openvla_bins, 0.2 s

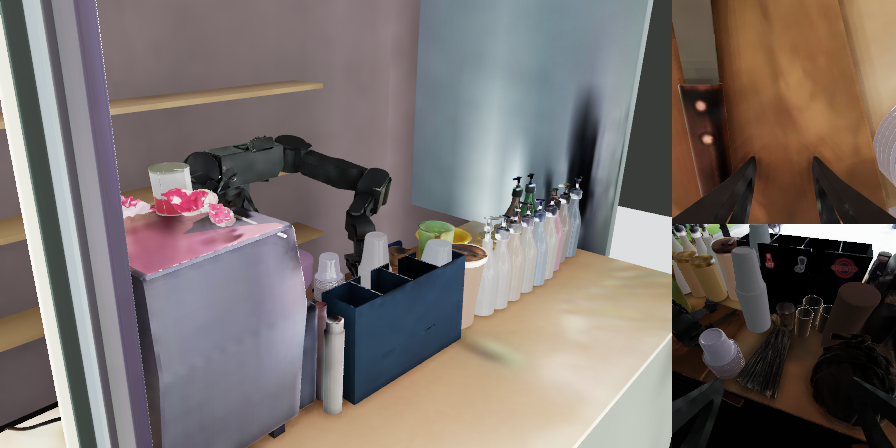R -250 -17 1623, 81 55 -22, -44 31 -84, 99. L 86 182 1841, 5 97 22, -93 12 -35, 44. Base. Camera 829, 0 -94 -34

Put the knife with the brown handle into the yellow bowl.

128 128 128 128 128 128 252 131 120 124 129 127 126 114 128 128 128
